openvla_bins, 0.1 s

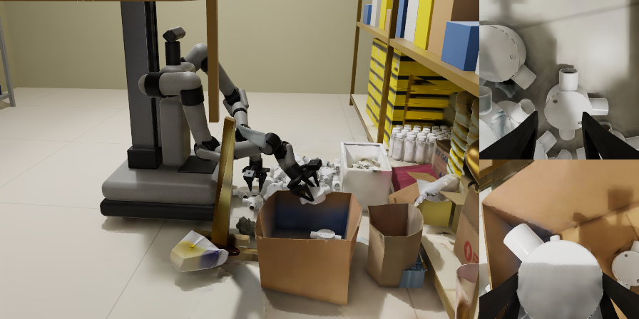R 268 122 1628, 67 73 11, -47 53 -70, 63. L 68 127 1943, 0 96 29, -95 -10 31, 39. Camera 885, 0 -94 -34

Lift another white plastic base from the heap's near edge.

124 138 129 128 126 137 65 126 132 129 132 128 127 111
